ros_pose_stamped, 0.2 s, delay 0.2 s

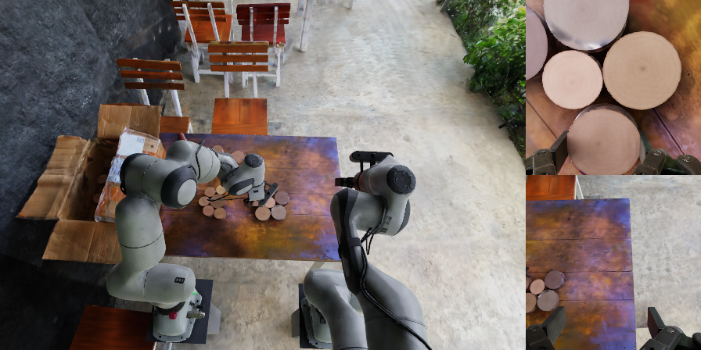R 350 -345 385, 46 -1 -89, 0 -100 1, 88. L 446 8 14, -1 0 -100, -83 55 0, 72. Camera -149 -35 1277, 50 1 -86, 4 -100 1
right_pose: {position: {x: 0.3498, y: -0.3447, z: 0.3851}, orientation: {x: 0.972, y: 0.000, z: 0.235, w: 0.003}}
right_gripper: {position: 0.0875}
left_pose: {position: {x: 0.4457, y: 0.0078, z: 0.0140}, orientation: {x: 0.473, y: -0.881, z: -0.001, w: 0.002}}
left_gripper: {position: 0.0721}

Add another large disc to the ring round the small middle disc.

right_gripper: {position: 0.0877}
left_pose: {position: {x: 0.4423, y: 0.0048, z: 0.0150}, orientation: {x: 0.473, y: -0.881, z: -0.002, w: 0.001}}
left_gripper: {position: 0.0313}
